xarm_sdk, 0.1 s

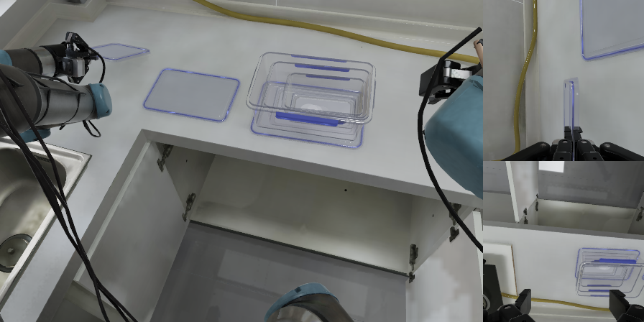R 374 -280 418, 50 -1 -87, 2 100 0, 88. L 714 511 143, 81 -14 -57, -56 10 -82, 4. Camera -14 -72 813, 54 15 -83, 17 -98 -7
right.set_servo_cartesian([373.7, -280.5, 418.5, 179.8, 29.9, 178.6])
right.set_gripper_position(849)
left.set_servo_cartesian([713.8, 511.4, 143.0, -124.5, 0.5, -99.9])
left.set_gripper_position(42)

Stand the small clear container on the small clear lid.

right.set_gripper_position(850)
left.set_servo_cartesian([701.8, 533.1, 131.9, -123.9, 0.1, -96.6])
left.set_gripper_position(0)
